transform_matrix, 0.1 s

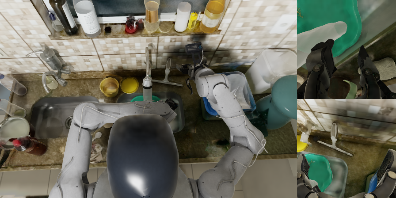R 556 -235 451, 80 15 -58, 17 -99 -1, 121. L 349 -90 185, 14 2 -99, -72 -68 -11, 37. Camera 31 -20 1247, 40 -2 -92, -4 -100 0
right matrix: 0.573 0.172 0.802 0.556 0.092 -0.985 0.145 -0.235 0.815 -0.009 -0.580 0.451; gripper: 0.121
left matrix: 0.680 -0.721 0.136 0.349 -0.730 -0.683 0.023 -0.090 0.076 -0.114 -0.991 0.185; gripper: 0.037

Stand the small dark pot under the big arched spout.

left matrix: 0.538 -0.841 0.063 0.336 -0.825 -0.540 -0.164 -0.043 0.172 0.036 -0.985 0.226; gripper: 0.042
